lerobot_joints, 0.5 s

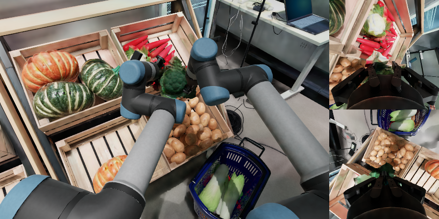R joints -160 -78 71 -109 -96 137, 600 83 896, 44 5 -90, -79 49 -37, 1. L joints -193 -89 98 -155 -91 -69, 665 227 927, 81 -21 -55, 42 -46 78, 49. Camera -70 142 1459, 69 6 -73, 8 -100 0
{"right_j1.pos": -160.0, "right_j2.pos": -77.5, "right_j3.pos": 71.2, "right_j4.pos": -109.4, "right_j5.pos": -96.0, "right_j6.pos": 137.3, "right_grip.pos": 1, "left_j1.pos": -193.0, "left_j2.pos": -89.2, "left_j3.pos": 97.9, "left_j4.pos": -154.9, "left_j5.pos": -91.2, "left_j6.pos": -68.9, "left_grip.pos": 58}

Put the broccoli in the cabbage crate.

{"right_j1.pos": -158.1, "right_j2.pos": -79.6, "right_j3.pos": 75.3, "right_j4.pos": -110.8, "right_j5.pos": -94.8, "right_j6.pos": 137.6, "right_grip.pos": 0, "left_j1.pos": -192.9, "left_j2.pos": -92.5, "left_j3.pos": 102.9, "left_j4.pos": -155.4, "left_j5.pos": -90.8, "left_j6.pos": -69.6, "left_grip.pos": 58}
